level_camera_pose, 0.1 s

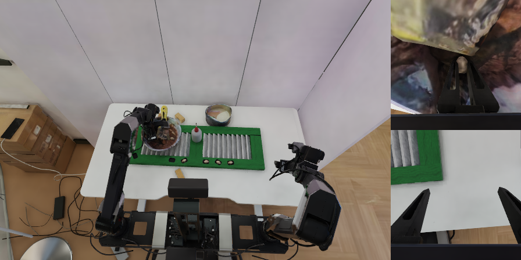R 386 869 363, 8 82 57, 99 0 -13, 96. L -260 1009 586, -3 99 10, 31 10 -95, 14. Camera 1054, -2 85 53, 100 2 0
R597717341508582557599500487096 L435752397497599510531510405014

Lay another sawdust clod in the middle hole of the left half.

R597717341508582557599500487098 L435745396498599511531511406009
